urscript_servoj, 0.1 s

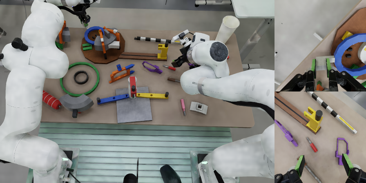R joints 18 -17 4 -156 2 173 -19, 485 -217 133, 52 19 -83, 60 -78 20, 82. L joints -12 45 9 -63 -7 109 44, 753 314 63, -1 -1 -100, -71 -71 1, 27. Camera -150 0 1036, 44 0 -90, 2 -100 1
servoj([0.3148, -0.3008, 0.0774, -2.7247, 0.0408, 3.0214, -0.3242]) # right
rq_move(1) # right
servoj([-0.2108, 0.7888, 0.1500, -1.1079, -0.1267, 1.9071, 0.7701]) # left
rq_move(171) # left

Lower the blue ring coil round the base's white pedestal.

servoj([-0.2122, 0.8137, 0.1480, -1.0764, -0.1149, 1.8988, 0.7815]) # left
rq_move(254) # left
